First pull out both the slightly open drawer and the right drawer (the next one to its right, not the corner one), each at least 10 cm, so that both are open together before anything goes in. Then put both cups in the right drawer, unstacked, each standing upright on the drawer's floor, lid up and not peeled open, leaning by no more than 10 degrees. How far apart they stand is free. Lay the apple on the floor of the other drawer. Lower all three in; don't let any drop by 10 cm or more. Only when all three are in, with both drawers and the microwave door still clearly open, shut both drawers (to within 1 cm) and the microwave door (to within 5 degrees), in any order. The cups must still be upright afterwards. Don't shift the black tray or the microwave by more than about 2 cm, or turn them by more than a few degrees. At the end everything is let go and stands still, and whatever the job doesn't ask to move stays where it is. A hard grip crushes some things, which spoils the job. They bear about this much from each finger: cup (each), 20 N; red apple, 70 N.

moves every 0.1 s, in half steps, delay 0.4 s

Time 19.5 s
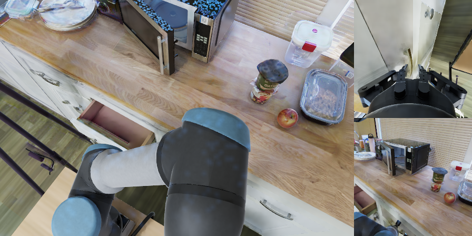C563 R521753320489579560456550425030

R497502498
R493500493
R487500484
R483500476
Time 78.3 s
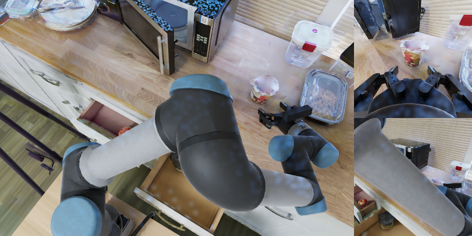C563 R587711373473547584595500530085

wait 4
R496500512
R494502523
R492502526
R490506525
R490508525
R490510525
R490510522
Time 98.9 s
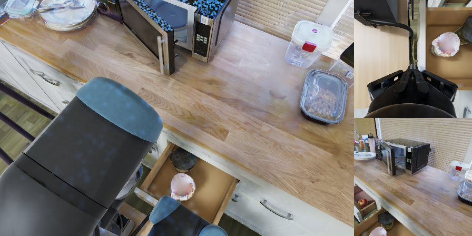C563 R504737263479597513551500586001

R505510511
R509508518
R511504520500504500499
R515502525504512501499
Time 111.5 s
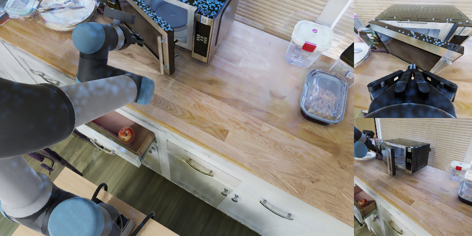C563 R463668421528568568592500462001

R520504516
R520504516
R520506516
R522506518
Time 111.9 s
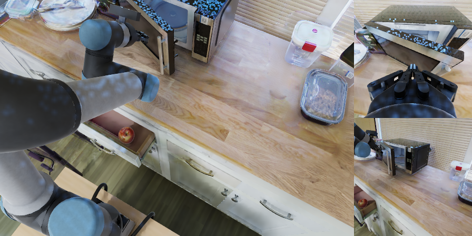C563 R466668424528568568592500462001

R520506516
R517504517
R519506518
R520506516
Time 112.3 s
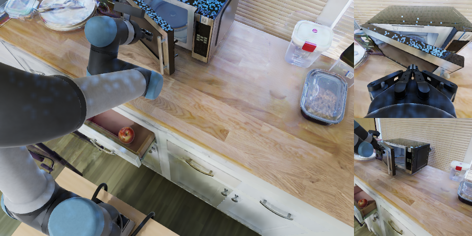C563 R470668427528568568592500462001

R520506516
R519504518
R517504517
R517506517
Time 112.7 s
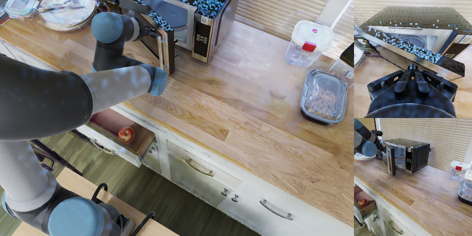C563 R473668430528568568592500462001

R521506519
R518506520
R516506519
R517506517
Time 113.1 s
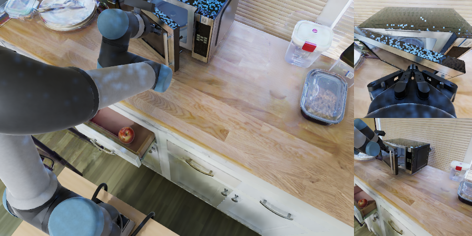C563 R476668433528568568592500462001

R519506518
R516506516
R514506515
R514506515
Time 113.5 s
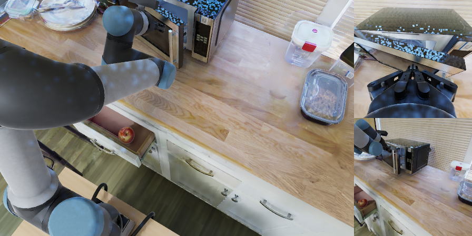C563 R480668437528568568592500462001

R513506514
R511506512
R510506510
R510506510
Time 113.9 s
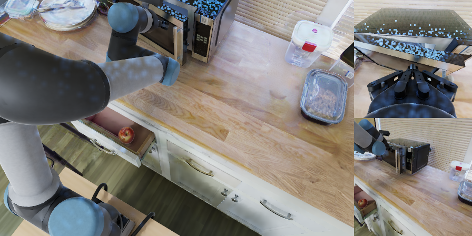C563 R482668440528568568592500462001

R509506508
R509506508
R507506507
R507506505
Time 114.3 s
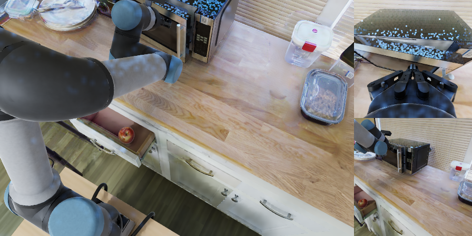C563 R484668442528568568592500462001

R507506505
R507506505
R505506506
R504506505
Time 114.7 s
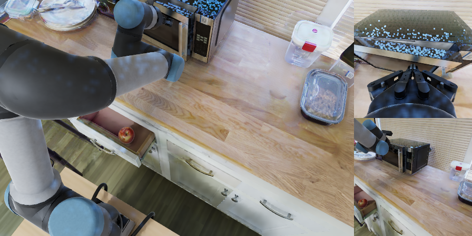C563 R485668443528568568592500462001

R505506503
R505506503
R505506503
R504506505
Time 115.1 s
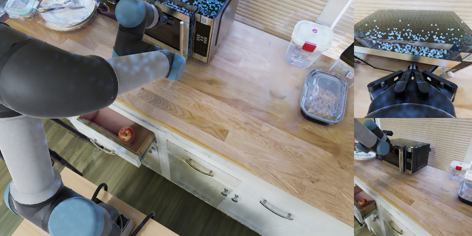C563 R486668444528568568592500462001

R505506503
R505506503
R505506503
R504506505
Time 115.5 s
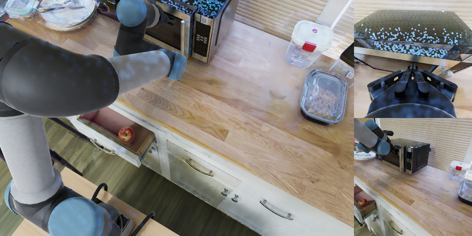C563 R487668445528568568592500462001

R504506505
R503506502
R502506501
R501506498
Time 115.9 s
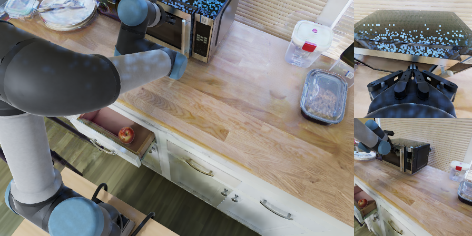C563 R488668445528568568592500462001

R500506500
R500504500
hold
hold
hold
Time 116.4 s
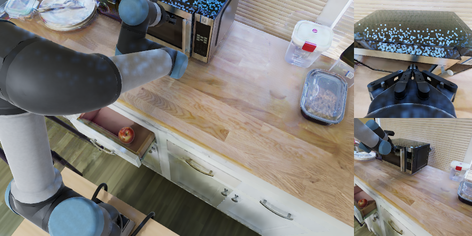C563 R488669446528568568592500462001

R481512492498500503499
R433544471492500512499
R364586433480500522499
R301624387470502530499
R263646337459504535499
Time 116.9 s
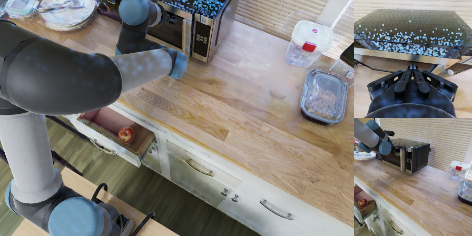C563 R488669446528568567592500462001

R337598380472504522499
R337598349468504522499
R328608306460506519499
R348596322464504517499
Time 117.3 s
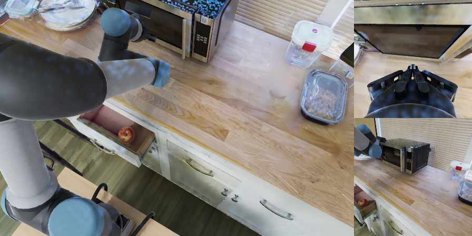C563 R457689428516582554591509460001

R373582315466506511499
R389578295465506508499
R400568314468506507499
R430550340474504502499
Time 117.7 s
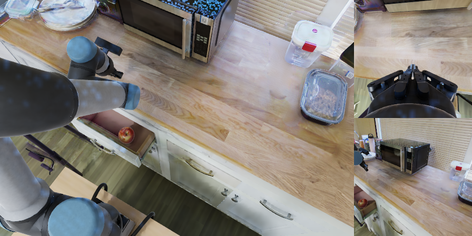C563 R427709396506594533589510455001

R450540361478504500499
R451540357477504499499
R479514435490502500499
R494502484
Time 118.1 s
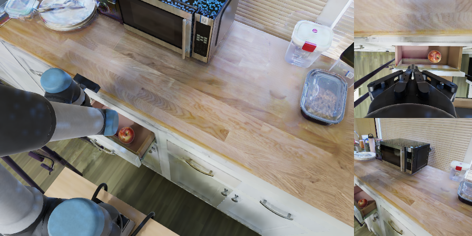C563 R412720368503599516587506451001

hold
hold
hold
hold
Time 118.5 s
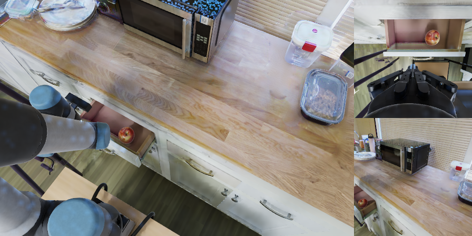C563 R406725350503600506586500449001

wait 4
R501510503
R502522504
R502526501
R502526501
R502528501
R503526502
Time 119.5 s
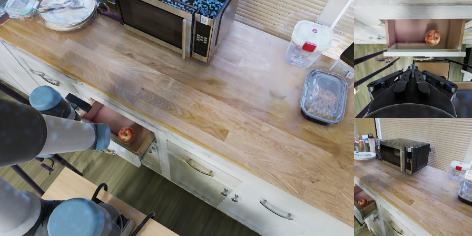C563 R406726351503600507586501449001

R503528502
R503530502
R502528501
R502528501
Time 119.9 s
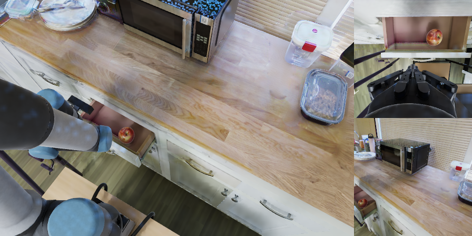C563 R406731351503600507586501449001

R502528501
R502528501
R502526504
R502530504
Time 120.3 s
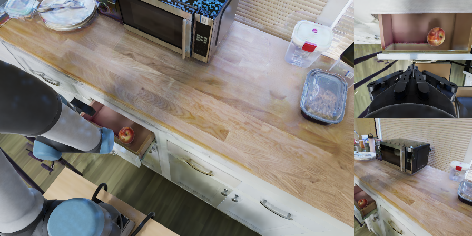C563 R407735352503600507586501449001

R504526505
R506516509
R507508515
R511506520
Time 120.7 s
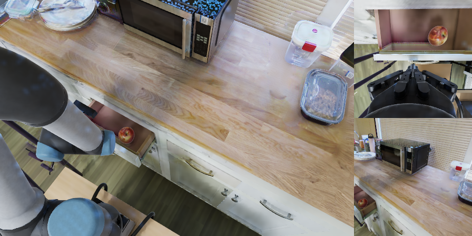C563 R407739352503600507586501449001

R512504521502500497499
R515502527509500494499
R517504531516500491499
R515504527516500491499
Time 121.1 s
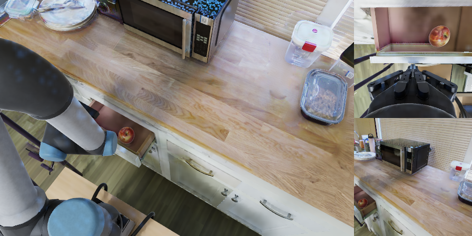C563 R408742353503600507586501449001

R515504525514500490499
R516504526514500490499
R517504531517500490499
R515504525513500492499
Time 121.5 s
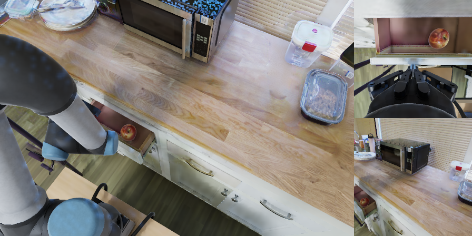C563 R411743358507599514586501449001

R513504524513500492499
R515504527516500491499
R519504532518500488499
R515504527514500490499
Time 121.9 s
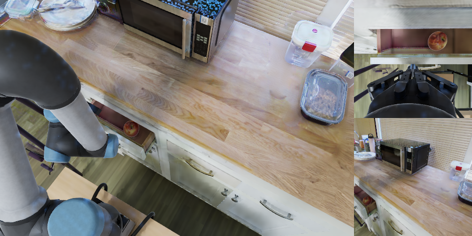C563 R413743363513596523586500449001

R515504527514500490499
R514504529516498491499
R517506531517498490499
R514504529516500491499
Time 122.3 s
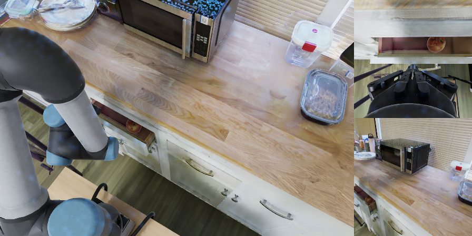C563 R416743367519593532586500449001

R513504526513500492499
R511504522513500492499
R511504522512500494499
R511504520512500494499
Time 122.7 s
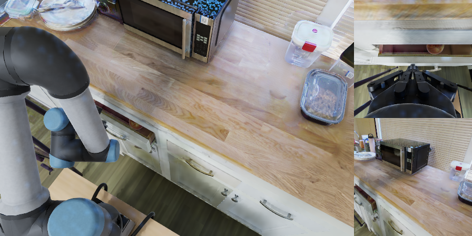C563 R419744372524588540586500449001

R509504518509500494499
R509504516507500493499
R507504515505500496499
R505504513505500496499
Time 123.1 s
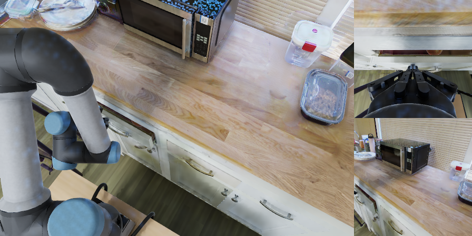C563 R421744375527584547586501449001

R505504513507498497499
R506504512505500496499
R505502511505500496499
R505502511
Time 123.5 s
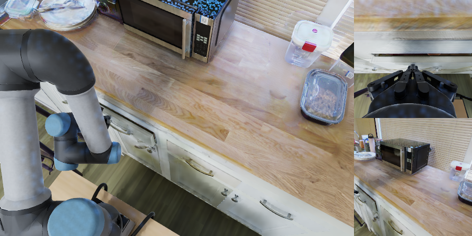C563 R422744377530581550586500449001

R505502511504500498499
R504504508504500498499
R504504508
R504502508504500498499
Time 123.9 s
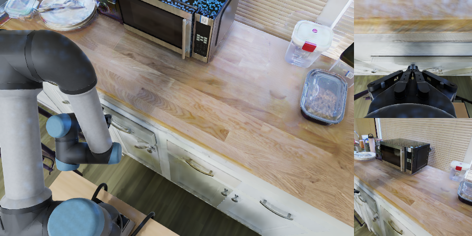C563 R423745379531579553586500449001

R504502508
R504502508504500498499
R504504508
R504502508504500498499
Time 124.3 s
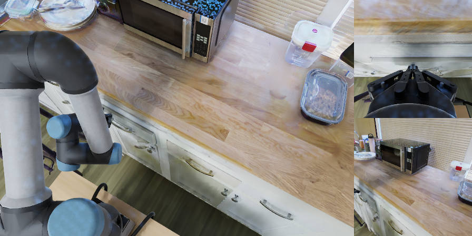C563 R424745380532578554586500449001

R504502508
R504502508504500498499
R504504508
R504504508505500496499
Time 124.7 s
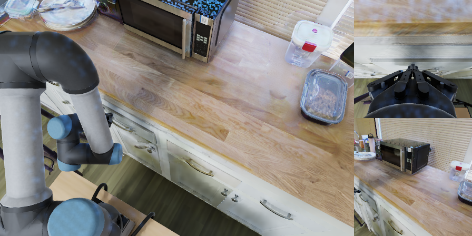C563 R424745381533576556586500449001

R503502507
R502502504
hold
hold
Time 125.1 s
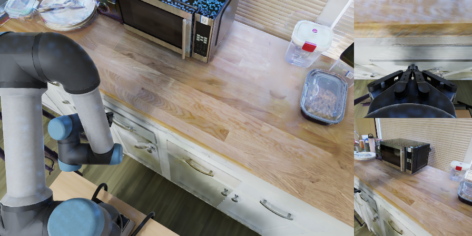C563 R425745382533575557586500449001

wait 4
R496494492500500500519
R490486483500500500519
R488484482500500500518
R490480483500500500506
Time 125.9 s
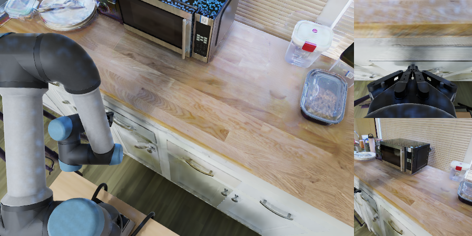C563 R425745382534574558586500449001

R490478483
R490478483
R490478483500500500540
R491474484499500502540
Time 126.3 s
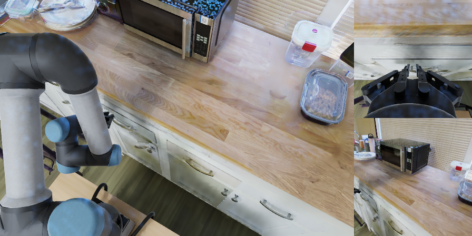C563 R423743380534574558586500449020

R493474485499500502540
R492474487500500500540
R490474486500500500540
R492476487500500500529
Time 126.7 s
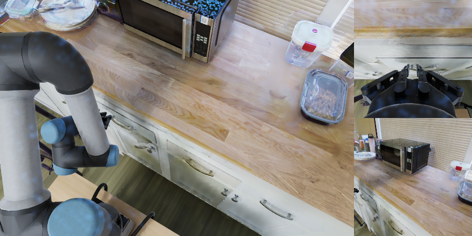C563 R422739377534574558586500449033

R492474487500500500518
R493474485500500500506
R492474487
R493474485
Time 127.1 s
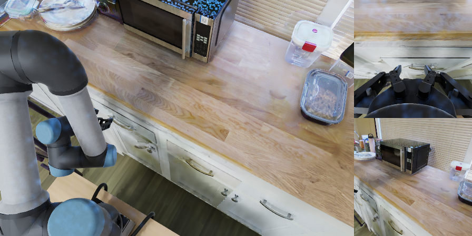C563 R421735375534574558586500449079

R490474486
R491474484
R496486492
R498494496
